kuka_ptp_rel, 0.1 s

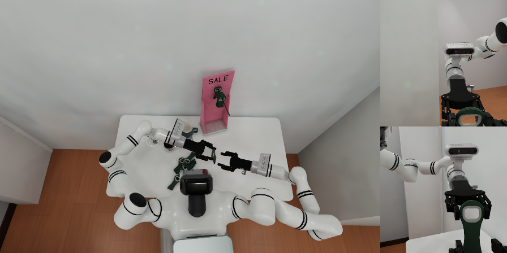R joints -21 67 -92 -113 -34 -61 87, 229 -131 398, 34 92 -21, 94 -35 0, 49. L joints -54 -82 -59 -77 -147 67 -96, 249 -80 435, -33 -92 -21, -94 34 0, 45. Camera -107 21 1411, 46 0 -89, -3 -100 -1

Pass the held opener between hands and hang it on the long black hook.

R: PTP_REL {A1 0.90, A2 0.24, A3 -1.24, A4 -1.76, A5 -1.56, A6 2.99, A7 1.28}
R: GRIP(43.3)
L: GRIP(0.0)
